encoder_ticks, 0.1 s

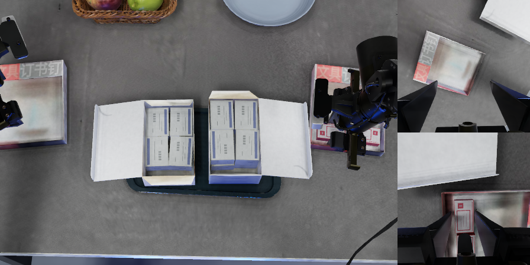R joints 4 106 66 -42 -12 -79, 345 -248 15, 8 20 -98, 99 -12 6, 37. L joints 4 104 87 -68 8 67, 355 300 116, 6 -16 -99, -89 -45 1, 87. Camera 2 -6 858, 37 0 -93, 1 -100 0
2093,3249,2801,1566,1915,1148,37,2096,3233,3040,1272,2143,2807,87

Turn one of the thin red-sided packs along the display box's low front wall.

2094,3240,2808,1549,1907,1149,45,2096,3233,3040,1272,2143,2807,88
